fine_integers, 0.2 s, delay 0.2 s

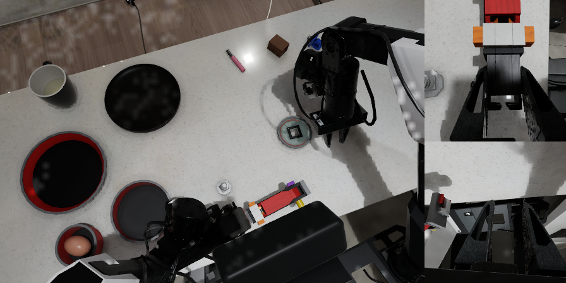R 266 -291 93, -51 -3 -86, -16 -98 12, 25. L 196 -25 58, 2 -80 -60, -100 -3 1, 28. Camera 186 51 718, 29 -13 -95, -41 -91 0
26550,-29082,9286,29472,-2803,-7957,2458,19577,-2480,5819,17021,-16388,8401,2786

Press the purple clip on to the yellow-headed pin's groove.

26541,-29060,9301,29471,-2806,-7959,2430,21065,-942,4675,18080,-15249,9335,0
